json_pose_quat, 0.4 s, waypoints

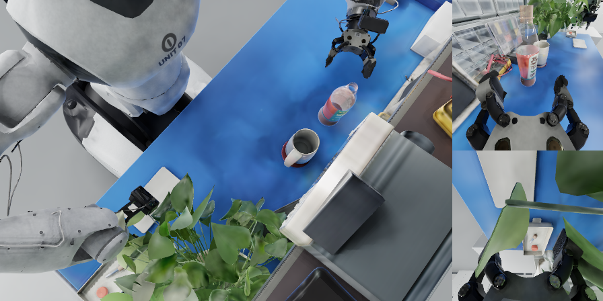R 240 -354 73, 1 -1 -100, 100 3 1, 107. L 392 364 135, 42 -90 -8, -91 -42 0, 102. Camera 432 -190 1050, -15 18 -97, 76 65 0
{"right": {"position": [0.240, -0.354, 0.073], "rotation": [0.005, 0.698, 0.716, 0.001], "gripper": 0.107}, "left": {"position": [0.392, 0.364, 0.135], "rotation": [0.363, 0.620, -0.397, 0.571], "gripper": 0.102}}

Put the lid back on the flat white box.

{"right": {"position": [0.206, -0.246, 0.062], "rotation": [0.001, 0.697, 0.717, 0.002], "gripper": 0.108}, "left": {"gripper": 0.103}}
